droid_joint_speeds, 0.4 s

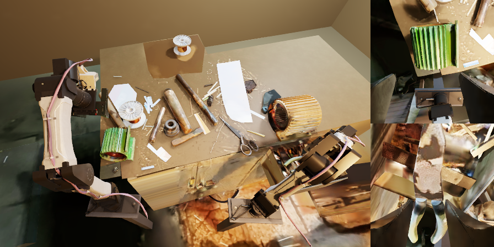R joints -52 110 73 -36 -5 3, 247 -602 176, 25 -18 -95, -81 -58 -10, 44. L joints 12 86 111 -88 6 10, 275 358 455, 45 0 -89, 1 -100 1, 87. Camera -149 -11 1064, 54 2 -84, 4 -100 0

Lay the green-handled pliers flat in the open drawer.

[0.01, 0.41, 0.28, 0.10, 0.13, 0.48, 1.00, 0.00, 0.00, 0.00, 0.00, 0.00, 0.00, 0.00]
